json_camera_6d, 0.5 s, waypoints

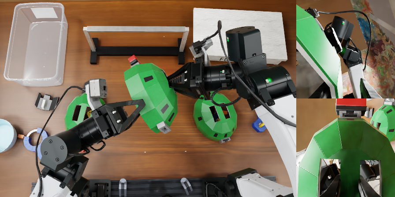R 50 -36 605, -92 9 39, 39 37 84, 18. L -16 13 537, 86 -47 -19, -21 2 -98, 32. Camera 894, 0 -31 -95
{"right": {"position": [0.050, -0.036, 0.605], "rotation": [0.069, -0.923, 0.378, 0.389, 0.374, 0.842], "gripper": 0.018}, "left": {"position": [-0.016, 0.013, 0.537], "rotation": [-0.468, -0.880, 0.082, -0.207, 0.019, -0.978], "gripper": 0.032}}

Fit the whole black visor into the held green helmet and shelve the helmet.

{"right": {"position": [0.050, -0.037, 0.600], "rotation": [0.065, -0.931, 0.360, 0.383, 0.357, 0.852], "gripper": 0.000}, "left": {"position": [-0.047, 0.043, 0.551], "rotation": [-0.547, -0.837, -0.017, -0.180, 0.138, -0.974], "gripper": 0.033}}
